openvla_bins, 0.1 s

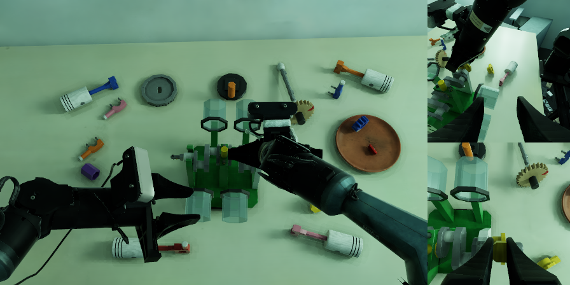R 111 16 773, 5 -5 100, 100 1 -5, 15. L -42 100 631, 88 6 48, 23 82 -53, 41. Camera 855, -1 -44 -90

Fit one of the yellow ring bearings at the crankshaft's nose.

126 128 128 128 128 128 0 128 128 128 128 128 128 104
